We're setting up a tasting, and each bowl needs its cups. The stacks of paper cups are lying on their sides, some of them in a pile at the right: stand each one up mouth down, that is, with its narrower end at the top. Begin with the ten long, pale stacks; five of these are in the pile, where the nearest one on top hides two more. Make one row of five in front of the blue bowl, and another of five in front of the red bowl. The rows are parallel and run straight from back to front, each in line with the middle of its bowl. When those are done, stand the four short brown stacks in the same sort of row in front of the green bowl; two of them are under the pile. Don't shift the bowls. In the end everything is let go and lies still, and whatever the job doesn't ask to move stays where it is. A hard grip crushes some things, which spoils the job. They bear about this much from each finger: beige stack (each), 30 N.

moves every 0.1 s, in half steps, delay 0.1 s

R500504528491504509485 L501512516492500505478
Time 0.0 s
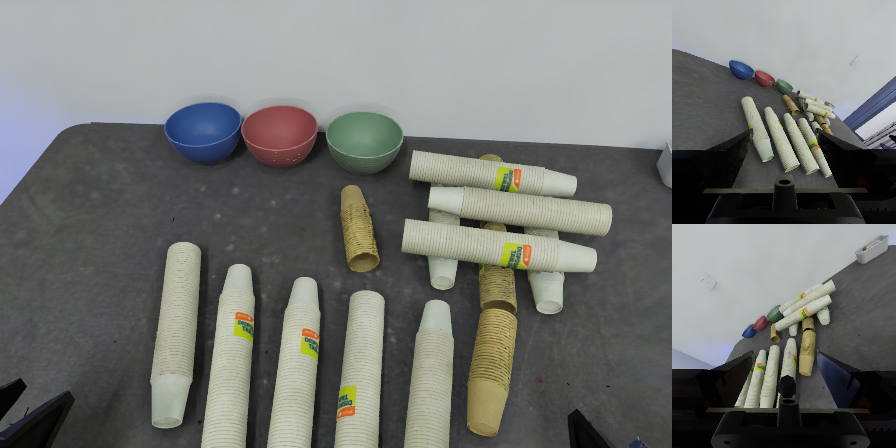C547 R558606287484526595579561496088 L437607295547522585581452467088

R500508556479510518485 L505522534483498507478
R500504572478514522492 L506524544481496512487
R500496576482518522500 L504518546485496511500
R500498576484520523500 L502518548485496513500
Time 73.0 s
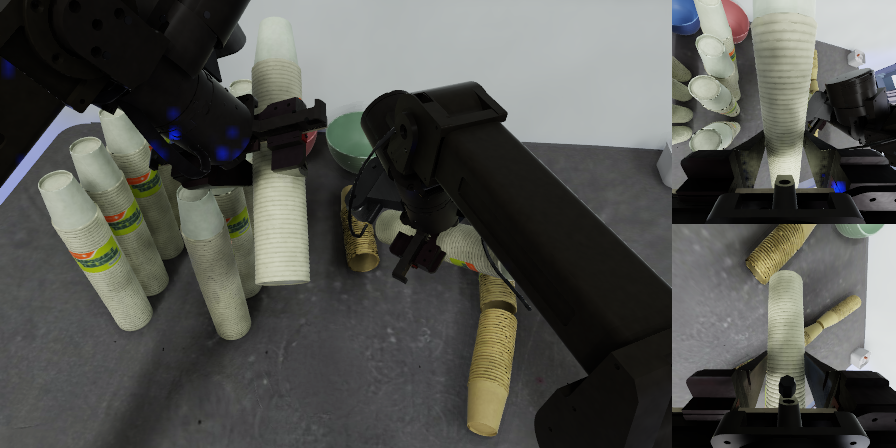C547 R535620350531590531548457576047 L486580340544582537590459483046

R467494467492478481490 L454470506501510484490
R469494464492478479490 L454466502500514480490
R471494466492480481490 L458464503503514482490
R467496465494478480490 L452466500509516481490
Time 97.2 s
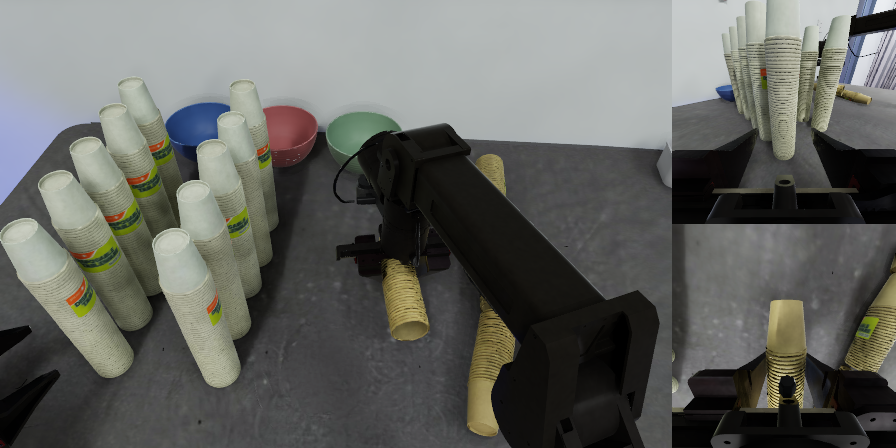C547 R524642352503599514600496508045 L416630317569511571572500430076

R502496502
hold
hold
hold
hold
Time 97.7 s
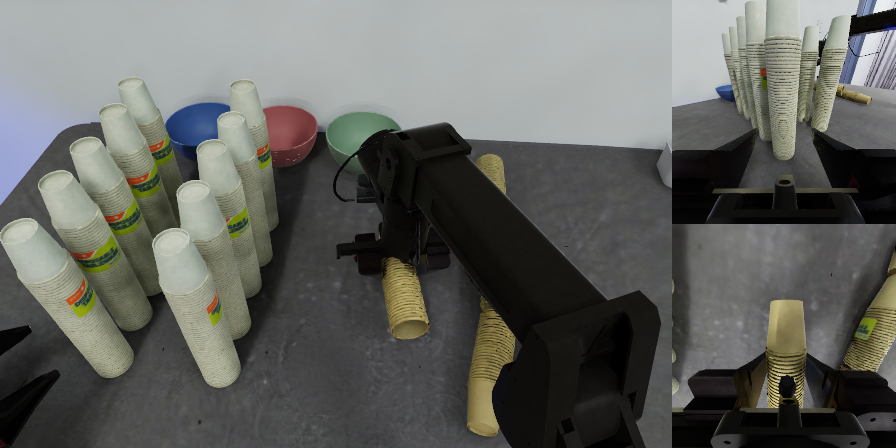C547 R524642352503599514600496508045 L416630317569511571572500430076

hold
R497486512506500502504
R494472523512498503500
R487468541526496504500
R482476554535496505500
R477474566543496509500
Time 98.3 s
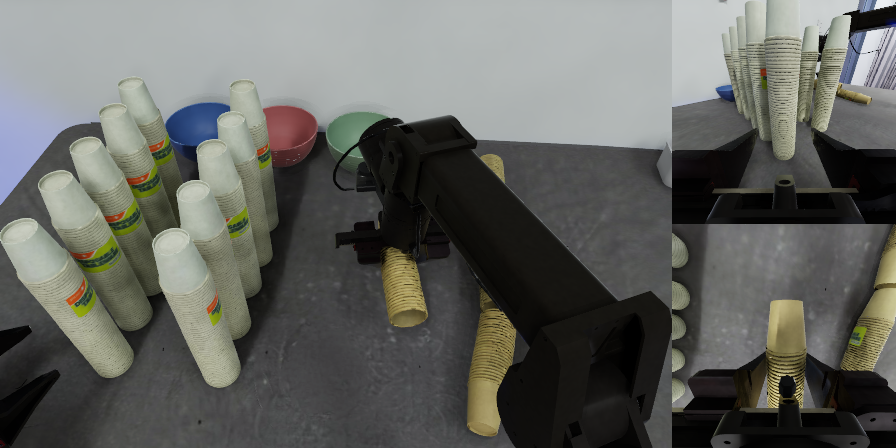C547 R523637358501596527600497508045 L416630317569511571572500430076

R477472566545494510500
R479472564547494508500
R481468564547494508500
R481466562547494508500
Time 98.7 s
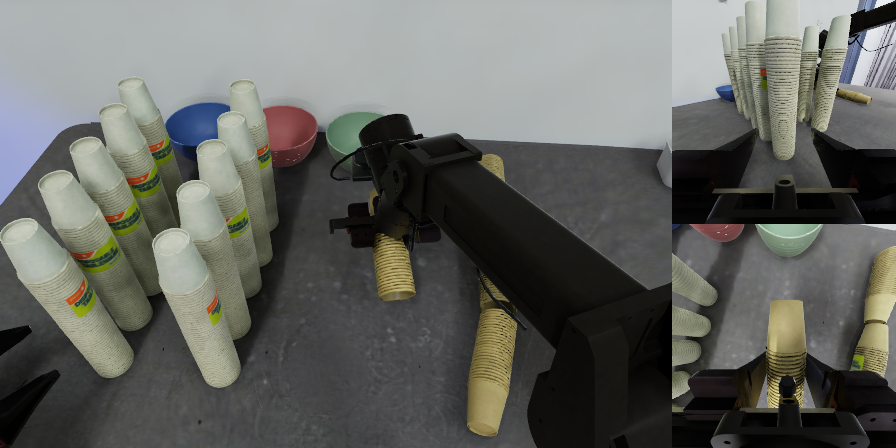C547 R520633369495586551599500511045 L416630317569511571572500430076

R481466558547494510500
R482466556549494508500
R482466556549494508500
R482468554551494508500
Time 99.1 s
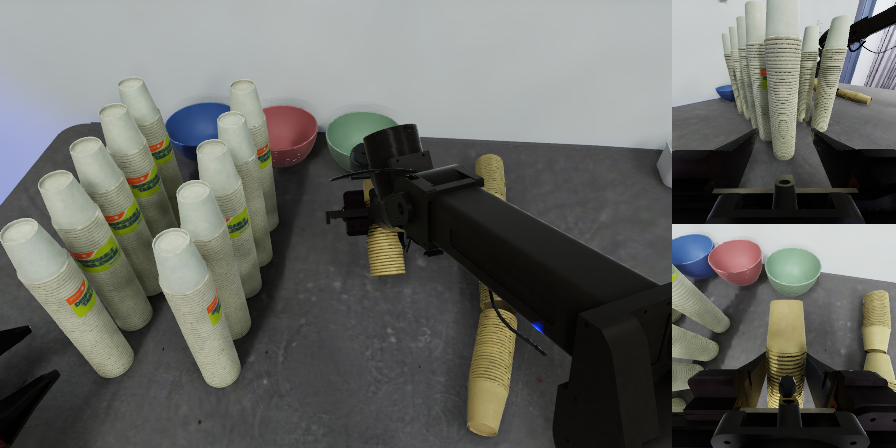C547 R517630377489568572599501514045 L416630317569511571572500430076

R482472552551494508500
R484478549551496508500
R484484547549498508500
R485498539547498508500
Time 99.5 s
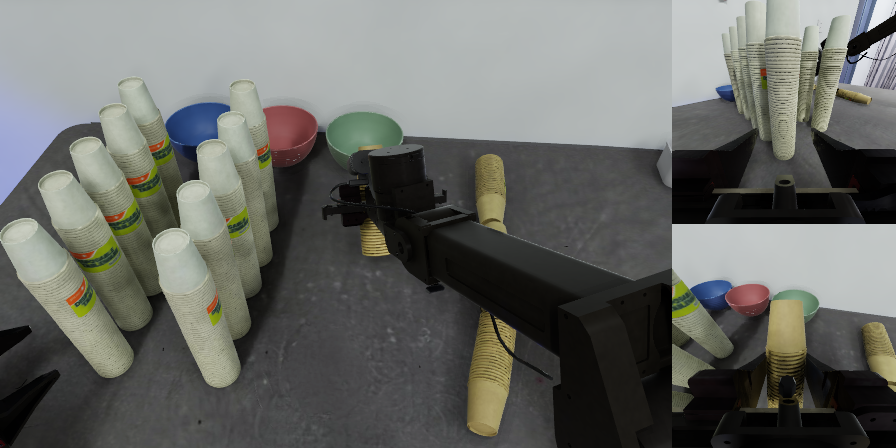C547 R515628386485544588599501516045 L416630317569511571572500430076

R485504533547496508500
R484498525547494510500
R485496519547494510500
R487492511547492510500
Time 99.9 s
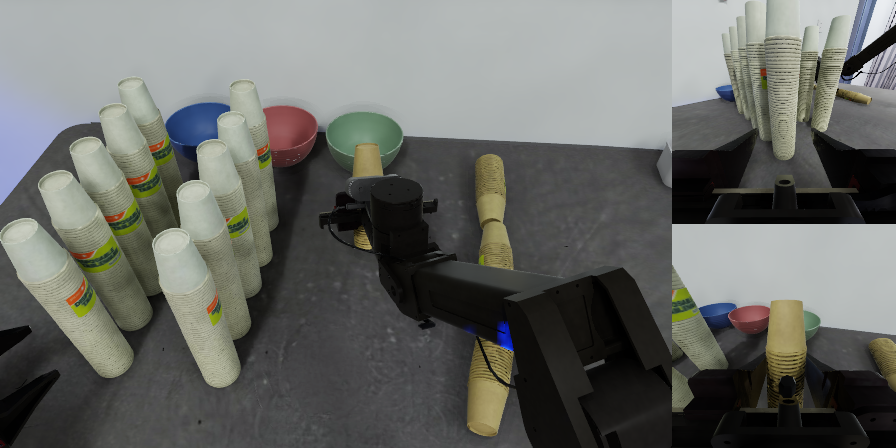C547 R513630390482519597598502518045 L416630317569511571572500430076

R488494503547492508500
R492502499537492507500
R496506498526494504500
R496508498518496503500
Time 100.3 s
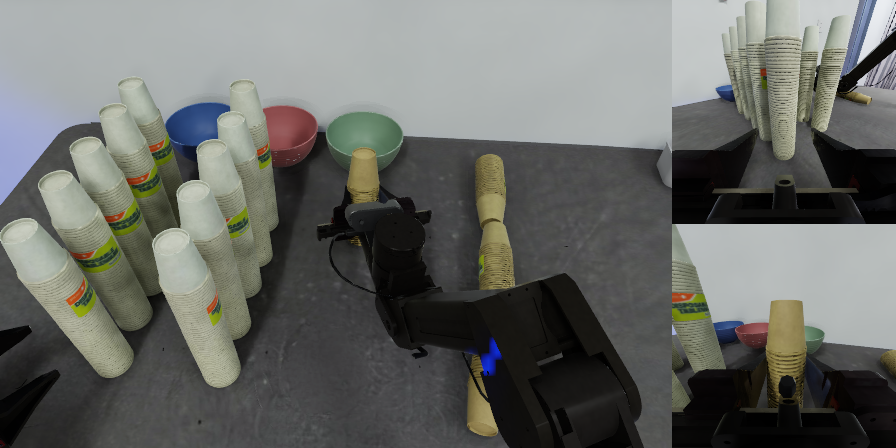C547 R511632391478497598598502522045 L416630317569511571572500430076

R496506498516496501500
R496510498514496501500
R496516496512494501500
R498520496510496501500
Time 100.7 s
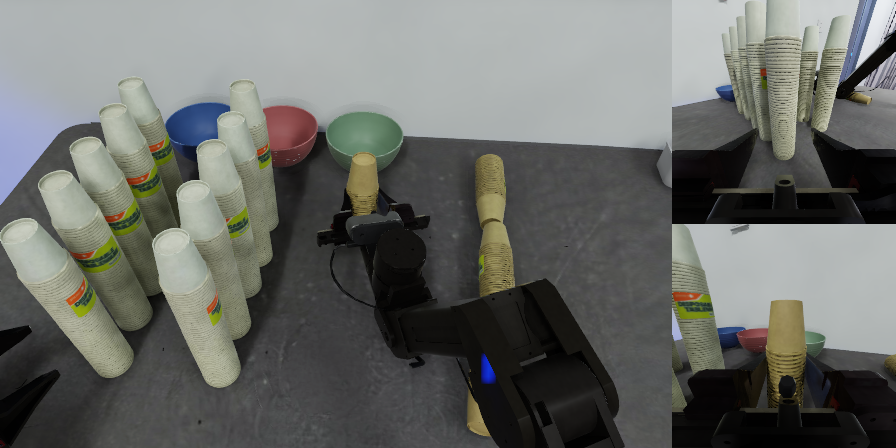C547 R511632391477487597597502523045 L416630317569511571572500430076

R498518498504496500500
R498518500
R498520500
R498518500
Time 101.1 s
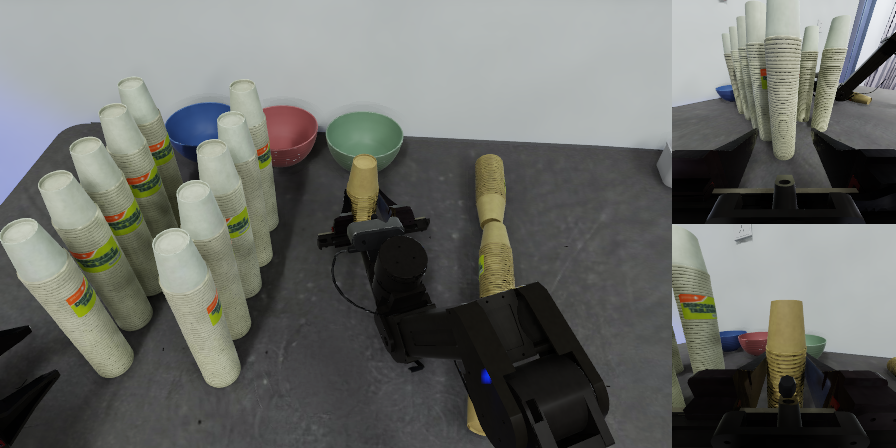C547 R511632391477484596597502524045 L416630317569511571572500430076

R498518500
R498520500
R498518498
R498516498
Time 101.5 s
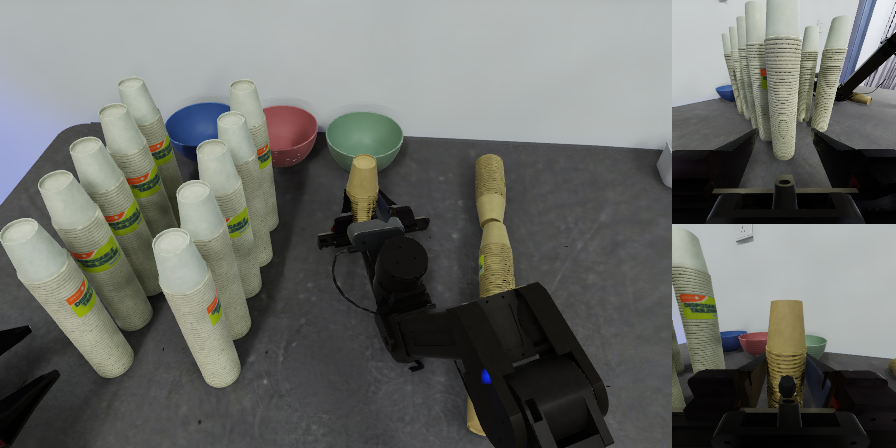C547 R511632391476483596597501524045 L416630317569511571572500430076

R498516500
R498516500
R500514500
R500512500
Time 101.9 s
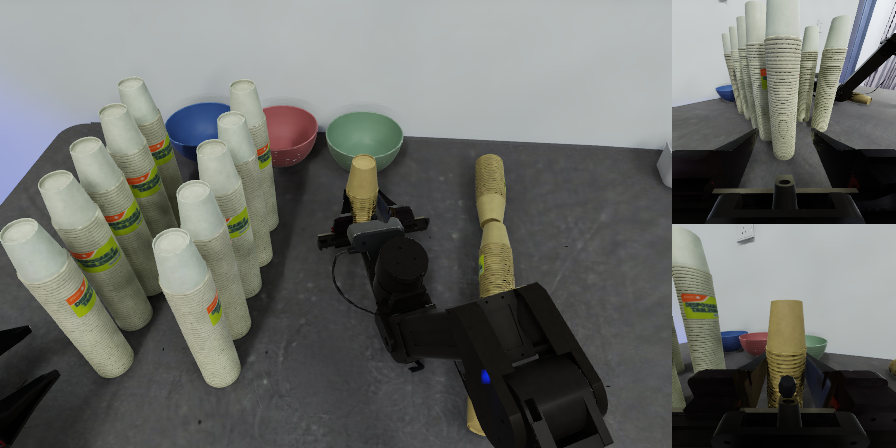C547 R511632391476483596597501525045 L416630317569511571572500430076

R500512500
R500512500
R500512500
R500510500
R500510500
R500510500498500498532
R500510500498500498532
R500494500502500500521
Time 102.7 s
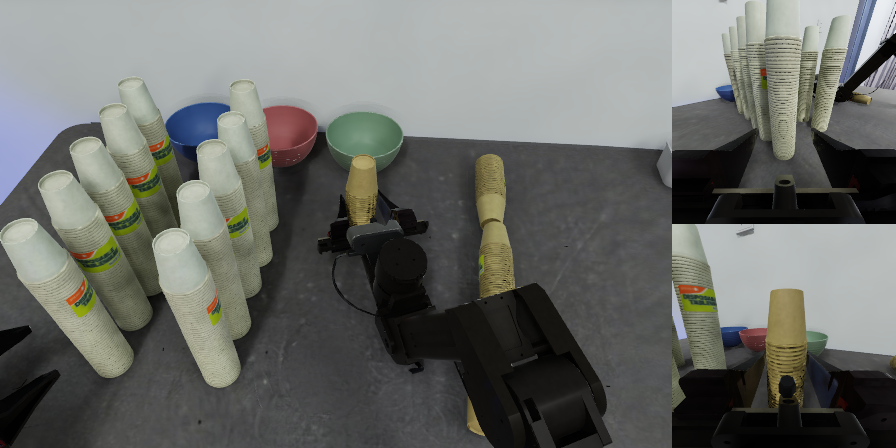C547 R511641390475492597597500525072 L416630317569511571572500430076

R502450502514502505500
R500448502516502505500
R500464502510500503500
R500486500
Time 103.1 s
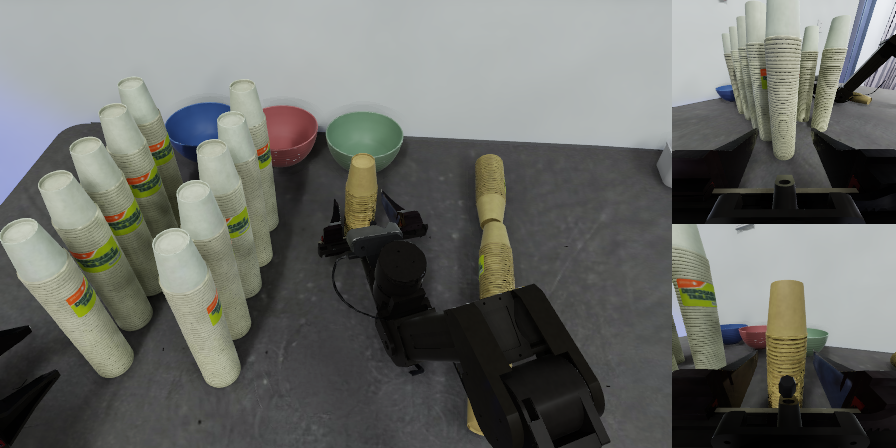C547 R511636390475486596597501525076 L416630317569511571572500430076

R508490477497496488500
R516490453494492474500
R519482456493488466500
R515478467495484462500
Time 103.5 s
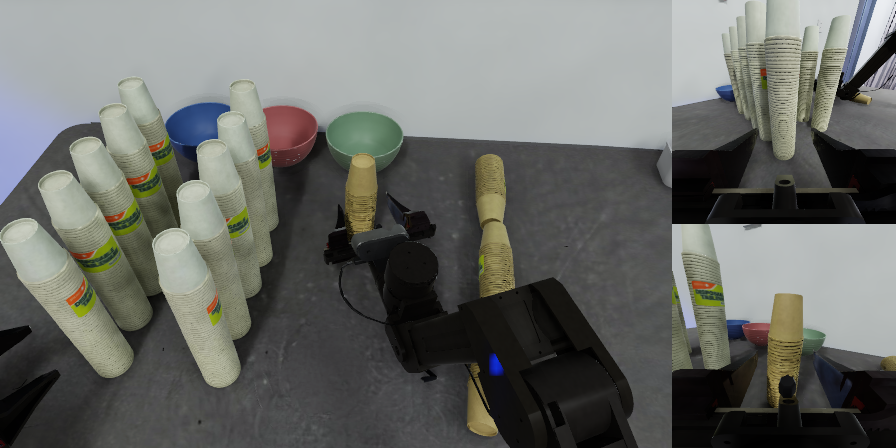C547 R513633384470492595595490529076 L416630317569511571572500430076

R514486471491482459500
R514494471491482457500
R515498467491482459500
R515500465491480459500
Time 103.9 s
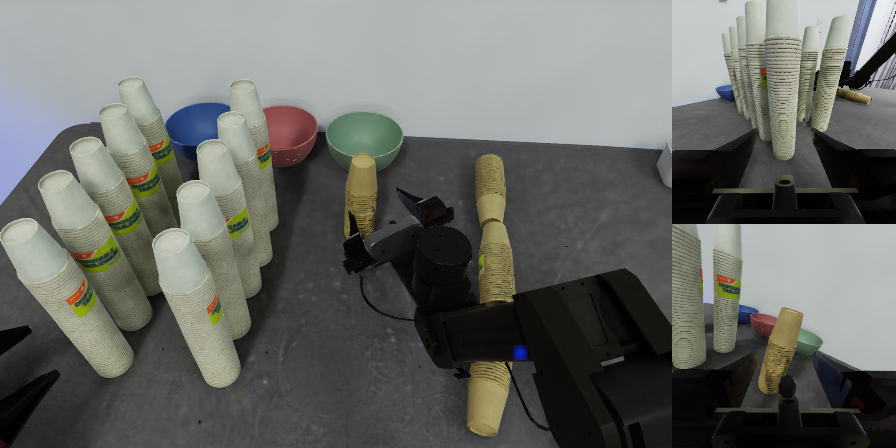C547 R517629378460506591586468540076 L416630317569511571572500430076

R517500463491480459493
R519500460493480458493
R523502456495480458493
R524504454495478458500
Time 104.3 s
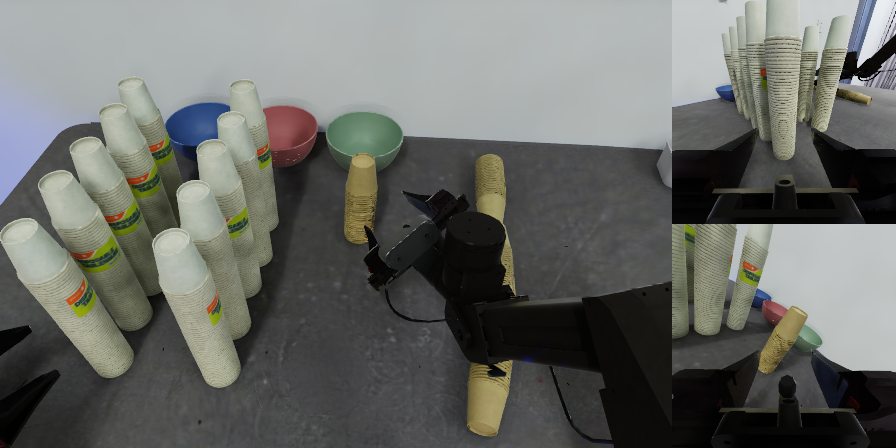C547 R521627371452521585570450551069 L416630317569511571572500430076

R524506454495478460500
R524508452497478460500
R526510452497478460500
R526508452499478460500
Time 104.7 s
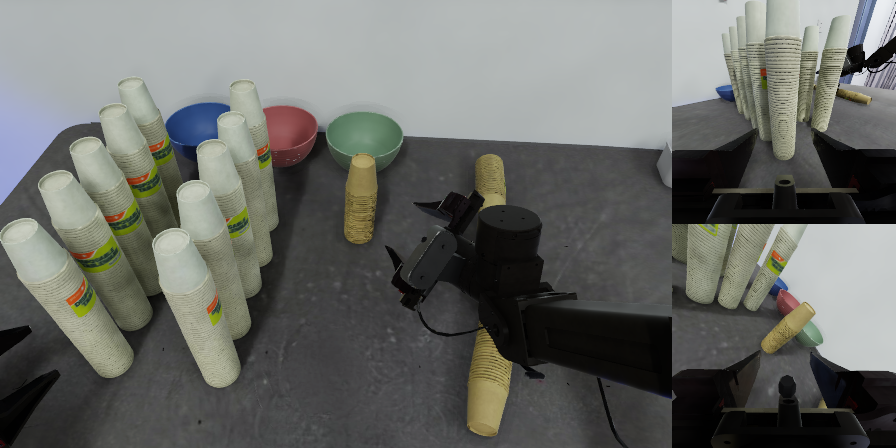C547 R526627363449535579548436560067 L416630317569511571572500430076

R528508452499478460500
R528510452499478460500
R528510452497476460500
R528510452497476460500
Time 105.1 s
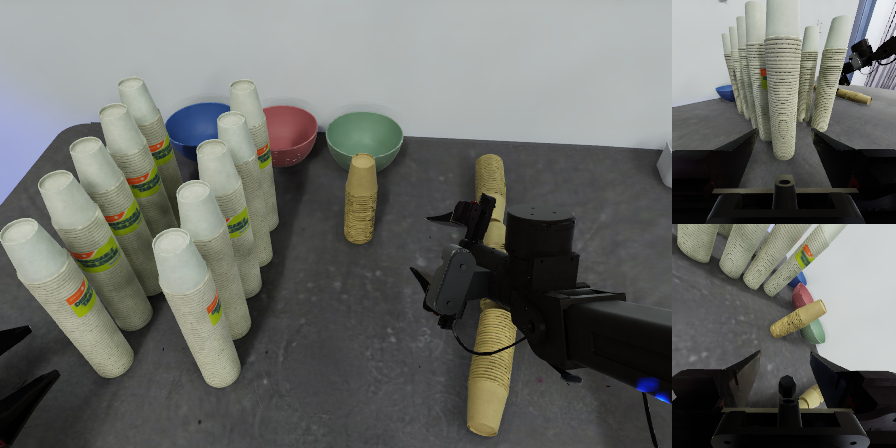C547 R533627355450548572523427564067 L416630317569511571572500430076

R528510450497476460500
R528510450497476462500
R528510450497474462500
R530512449497476462500
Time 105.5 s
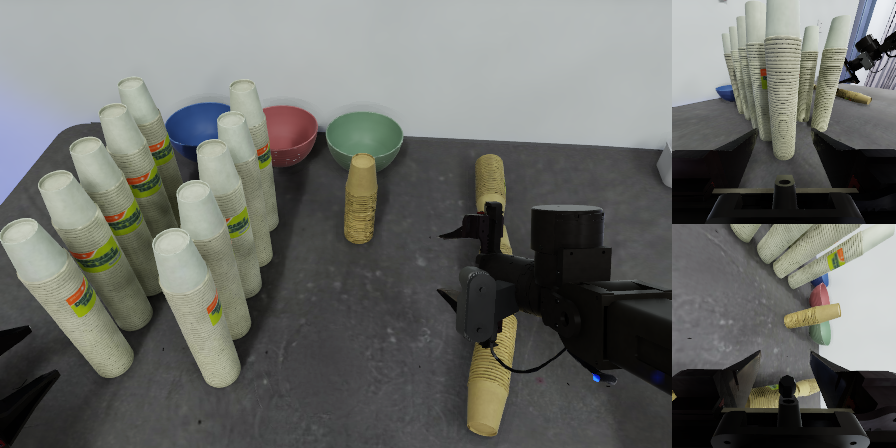C547 R538627346453560565495425566067 L416630317569511571572500430076

R528512450497476460500
R528512452497476460500
R526512452495476462500
R524512454495476462500
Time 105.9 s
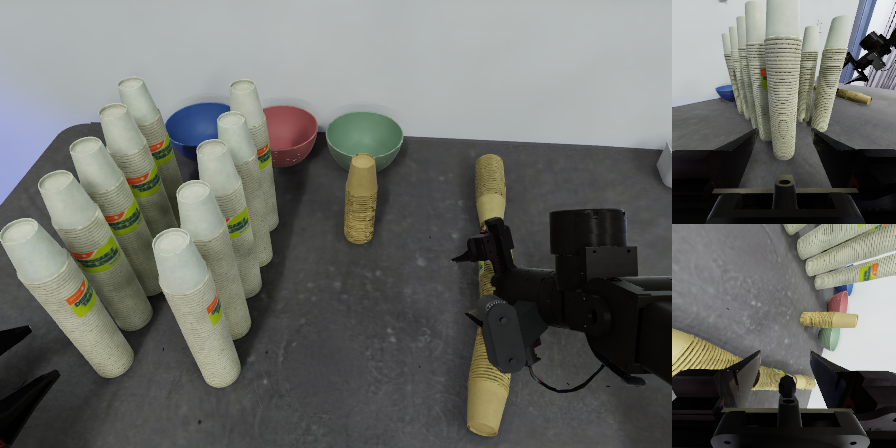C547 R544629338460571558467430563067 L416630317569511571572500430076

R523512456495476462500
R523512458497476462500
R521512460497476462500
R519512460497476462500
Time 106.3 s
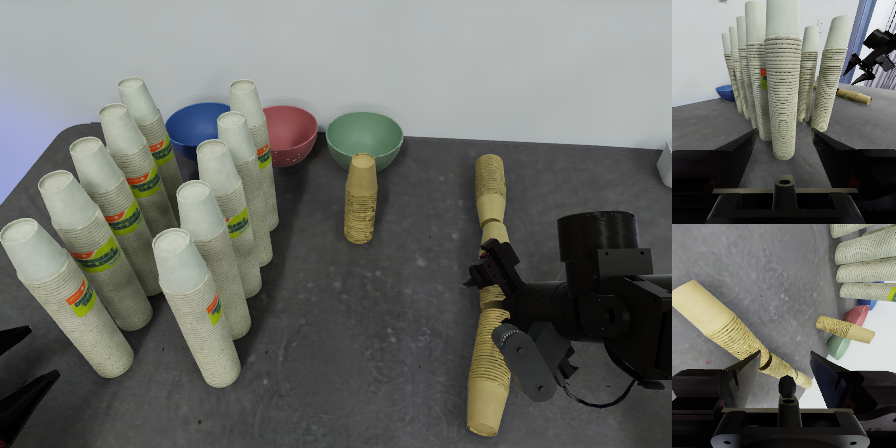C547 R548630331471580552443442557067 L416630317569511571572500430076

R517514463495476462500
R517514465495476462500
R519514464495474462500
R519514466495476462500
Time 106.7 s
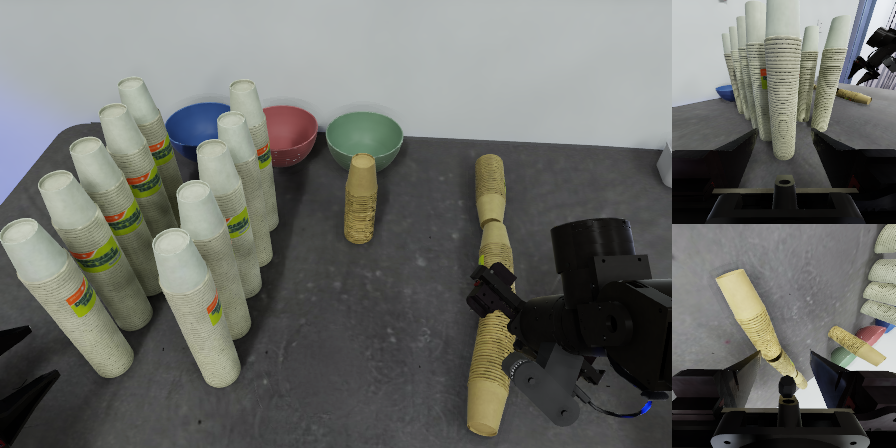C547 R552632326483586548422459548067 L416630317569511571572500430076

R512510477494484476500
R508512479494486480500
R511512481496486480500
R511514481496486478500
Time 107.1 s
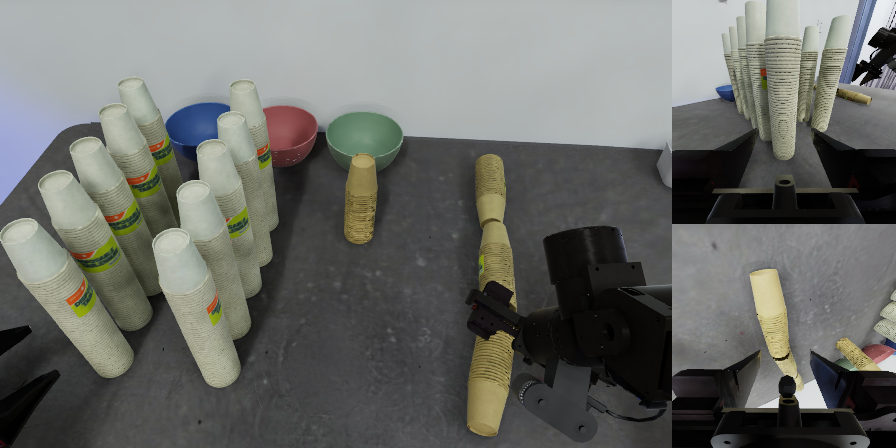C547 R555633323492589545413472540067 L416630317569511571572500430076

R507510485495490484500
R503512488495492488500
R503516490497494490500
R501518492497494490500
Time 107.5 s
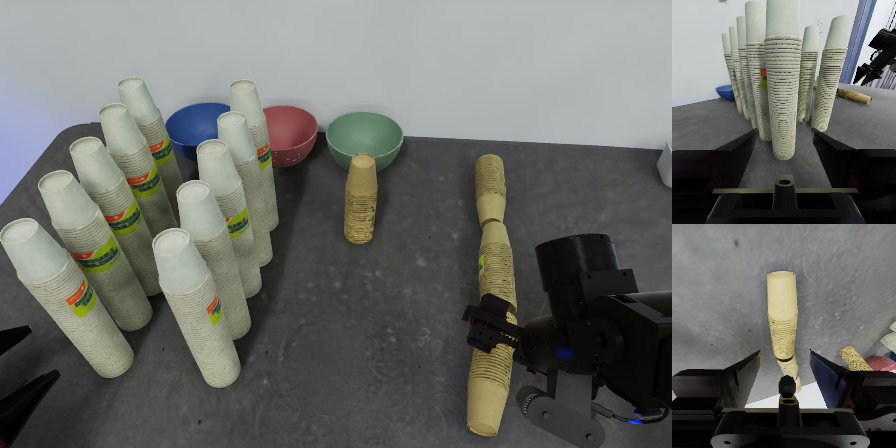C547 R556635321498590544409480536067 L416630317569511571572500430076

R502514494498496494500
R500508496
R500504496
R500502496
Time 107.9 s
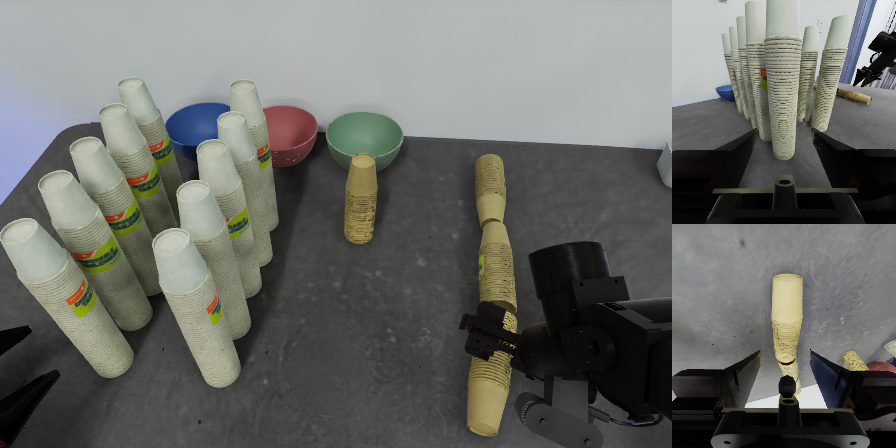C547 R556637321499590544408482534067 L416630317569511571572500430076

R500502494
R500502494
R500502496
R500502496
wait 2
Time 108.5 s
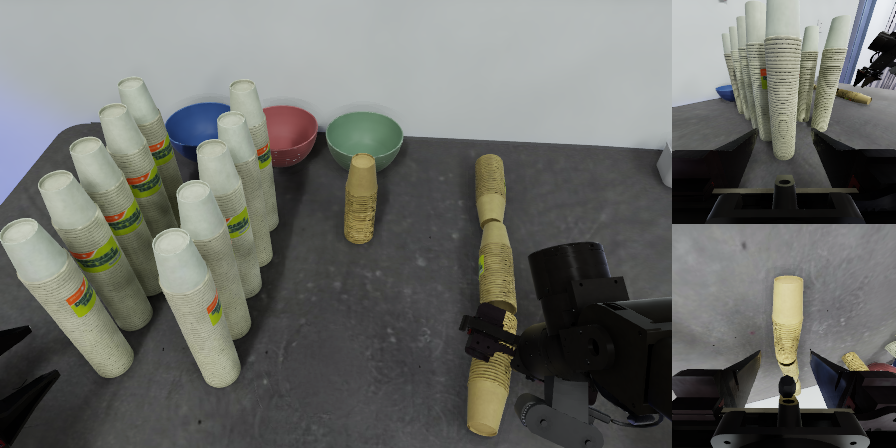C547 R556637320499590543408483534067 L416630317569511571572500430076

hold
R493504493
R487508487
R488530499
R493548513
R495558518
